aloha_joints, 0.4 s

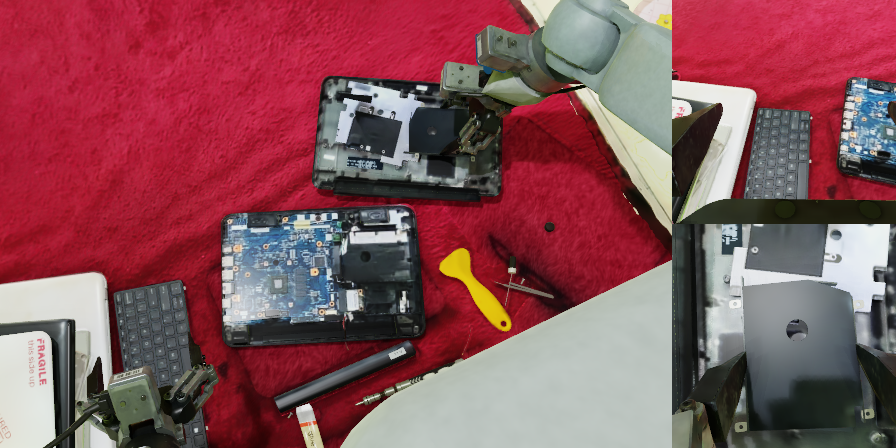R joints -43 49 -10 62 3 -16 -51, 440 -276 44, 15 41 -90, 88 -48 -7, 71. L joints 114 -74 -28 -122 -10 14 -2, 302 198 226, 80 -14 -58, -16 -99 1, 101. Camera 101 56 1192, 23 -11 -97, -43 -90 0
[1.998, -1.290, -0.492, -2.138, -0.171, 0.249, -0.033, 1.00, -0.752, 0.853, -0.177, 1.088, 0.048, -0.285, -0.891, 0.70]

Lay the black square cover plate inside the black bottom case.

[1.998, -1.290, -0.492, -2.138, -0.171, 0.249, -0.033, 1.00, -0.741, 0.876, -0.186, 1.031, 0.037, -0.257, -0.883, 0.67]
